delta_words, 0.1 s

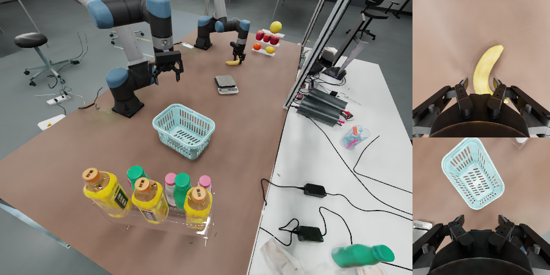R -145 450 680, -1 100 0, -92 -1 -39, 85. L 321 726 1463, 0 100 1, -53 0 85, 64. Camera 759, 5 78 63, 100 -7 0

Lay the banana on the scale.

R right 0 L right 1 down 5 away 1 tipaway 0
